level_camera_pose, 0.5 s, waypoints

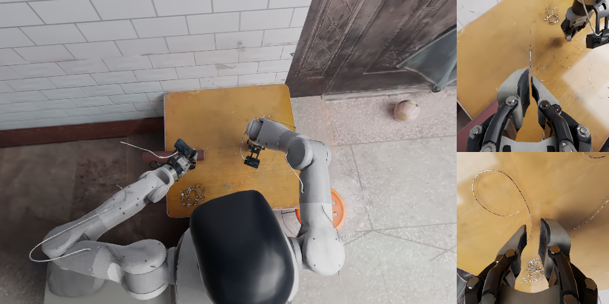R 120 1307 434, 0 100 0, -93 0 37, 15. L -148 1097 344, 58 47 67, 75 0 -66, 1. Camera 1327, -1 95 30, 100 1 0
R530827358500600500407500537015 L463774336558547567575500434001

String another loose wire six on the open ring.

R530829359500600500407500537016 L463774336558547567575500434000
